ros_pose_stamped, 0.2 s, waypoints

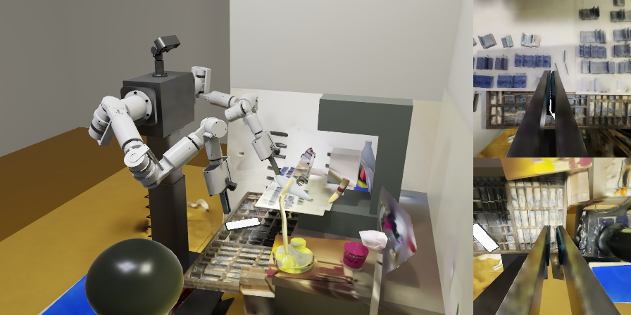R 444 -348 42, 21 -1 -98, -1 -100 0, 8. L 529 58 47, 46 0 -89, 1 -100 0, 1. Camera 939 -1617 742, -32 88 -34, 94 34 0
right_pose: {position: {x: 0.4442, y: -0.3483, z: 0.0420}, orientation: {x: 0.994, y: -0.004, z: 0.105, w: 0.003}}
right_gripper: {position: 0.0077}
left_pose: {position: {x: 0.5286, y: 0.0581, z: 0.0471}, orientation: {x: -0.971, y: -0.007, z: -0.238, w: 0.001}}
left_gripper: {position: 0.0008}

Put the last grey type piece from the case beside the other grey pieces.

right_pose: {position: {x: 0.4444, y: -0.3456, z: 0.0433}, orientation: {x: 0.994, y: -0.003, z: 0.105, w: 0.001}}
right_gripper: {position: 0.0061}
left_pose: {position: {x: 0.5699, y: 0.0504, z: 0.0347}, orientation: {x: -0.973, y: 0.003, z: -0.232, w: -0.002}}
left_gripper: {position: 0.0000}
